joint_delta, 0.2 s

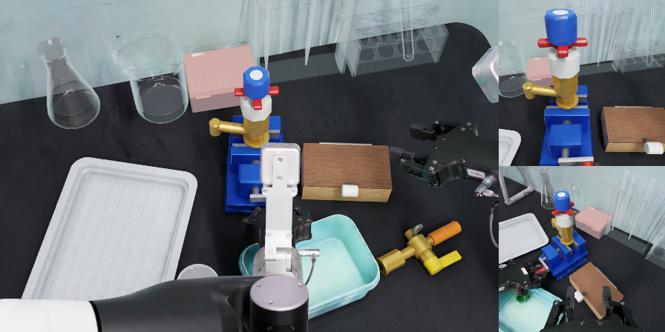R joints 6 39 3 -110 22 47 38, 492 -200 215, 66 56 -50, 65 -76 0, 36. L joints -69 13 109 -88 -99 -12 61, 503 -42 78, 82 -16 -55, -17 -98 4, 15. Camera 98 59 852, 52 -8 -85, -15 -99 0

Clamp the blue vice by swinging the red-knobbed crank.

R500500500500500500500501 L502499502502500500501490
